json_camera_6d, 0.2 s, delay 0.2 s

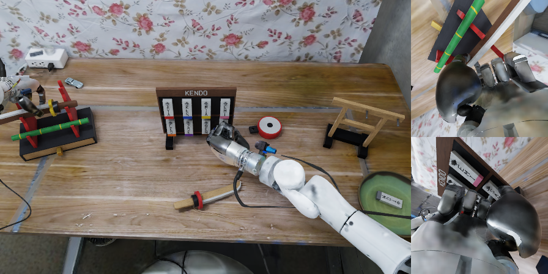R 57 -28 963, -2 -53 85, 100 0 2, 24, tips 32 -142 244, 31 -176 244, 29 -143 144, 51 -138 138, 63 -148 117. L -504 -81 965, -6 61 79, -30 -76 57, 10, tips -39 159 225, -39 180 226, -14 157 133, 6 160 130, 24 168 117. Camera 877, 0 -57 -82
{"right": {"position": [0.057, -0.028, 0.963], "rotation": [0.012, -0.845, -0.534, 1.000, 0.002, 0.020], "gripper": 0.024, "thumb": [0.032, -0.142, 0.244], "index": [0.031, -0.176, 0.244], "middle": [0.029, -0.143, 0.144], "ring": [0.051, -0.138, 0.138], "little": [0.063, -0.148, 0.117]}, "left": {"position": [-0.504, -0.081, 0.965], "rotation": [-0.952, 0.206, -0.227, -0.301, -0.765, 0.570], "gripper": 0.010, "thumb": [-0.039, 0.159, 0.225], "index": [-0.039, 0.180, 0.226], "middle": [-0.014, 0.157, 0.133], "ring": [0.006, 0.160, 0.130], "little": [0.024, 0.168, 0.117]}}

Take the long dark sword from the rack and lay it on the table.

{"right": {"position": [0.057, -0.028, 0.963], "rotation": [0.013, -0.845, -0.534, 1.000, 0.002, 0.020], "gripper": 0.037, "thumb": [0.030, -0.137, 0.246], "index": [0.030, -0.180, 0.245], "middle": [0.029, -0.143, 0.144], "ring": [0.051, -0.138, 0.138], "little": [0.063, -0.148, 0.117]}, "left": {"position": [-0.504, -0.093, 0.949], "rotation": [-0.952, 0.205, -0.227, -0.301, -0.765, 0.570], "gripper": 0.000, "thumb": [-0.039, 0.159, 0.225], "index": [-0.039, 0.180, 0.226], "middle": [-0.014, 0.157, 0.133], "ring": [0.006, 0.160, 0.130], "little": [0.024, 0.168, 0.117]}}
